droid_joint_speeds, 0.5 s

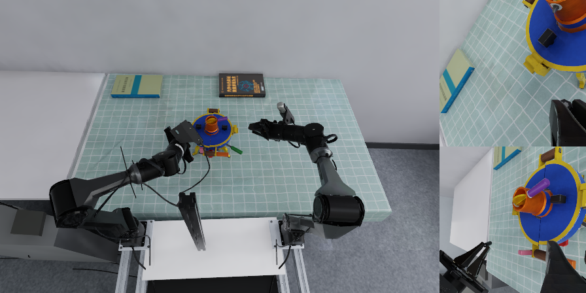R joints -4 75 -52 69 57 -24, 312 -150 270, 46 75 -48, 6 -56 -83, 25. L joints -61 73 -53 54 53 -27, 285 114 239, 78 -5 -63, -55 -56 -63, 10. Camera -194 -8 968, 52 -2 -85, -1 -100 2

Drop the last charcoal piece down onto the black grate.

[0.00, 0.00, 0.00, 0.00, 0.00, 0.00, 0.74, 0.00, 0.18, -0.25, 0.10, -0.04, -0.68, 1.00]
